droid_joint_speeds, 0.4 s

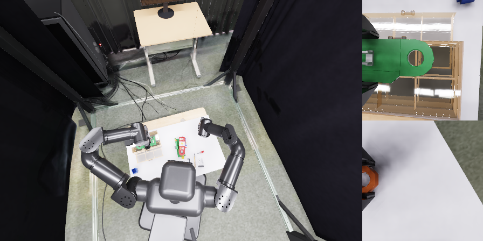R joints -94 -23 130 -84 116 -46 -29, 481 -182 35, 0 0 -100, -99 16 0, 35. L joints -124 54 -135 -129 -88 -66 4, 320 261 159, 0 0 -100, 93 37 0, 62. Camera 66 -6 1294, 38 2 -92, 8 -100 2

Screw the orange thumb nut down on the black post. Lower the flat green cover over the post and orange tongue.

[0.00, 0.00, 0.00, 0.00, 0.00, 0.00, 0.00, 1.00, 0.11, -0.22, 0.06, 0.26, 0.73, 0.07, -0.57, 0.80]
